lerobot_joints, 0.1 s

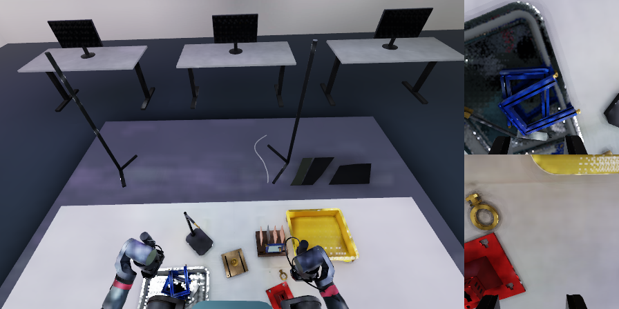R joints -12 -40 -3 -126 -39 109 -67, 230 -325 126, -2 -5 -100, 3 -100 5, 45. L joints -9 54 20 -126 60 109 -5, 251 373 196, 5 -2 -100, 95 -30 5, 35. Camera -84 -27 1337, 69 3 -73, 1 -100 -3
{"right_j1.pos": -12.1, "right_j2.pos": -40.3, "right_j3.pos": -3.2, "right_j4.pos": -125.6, "right_j5.pos": -39.4, "right_j6.pos": 109.4, "right_j7.pos": -67.3, "right_grip.pos": 100, "left_j1.pos": -9.4, "left_j2.pos": 54.4, "left_j3.pos": 19.8, "left_j4.pos": -126.1, "left_j5.pos": 59.5, "left_j6.pos": 108.9, "left_j7.pos": -4.9, "left_grip.pos": 77}

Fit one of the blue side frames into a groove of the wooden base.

{"right_j1.pos": -12.1, "right_j2.pos": -40.3, "right_j3.pos": -3.2, "right_j4.pos": -125.6, "right_j5.pos": -39.4, "right_j6.pos": 109.4, "right_j7.pos": -67.3, "right_grip.pos": 100, "left_j1.pos": -10.0, "left_j2.pos": 54.2, "left_j3.pos": 19.6, "left_j4.pos": -125.9, "left_j5.pos": 59.4, "left_j6.pos": 109.3, "left_j7.pos": -28.1, "left_grip.pos": 75}
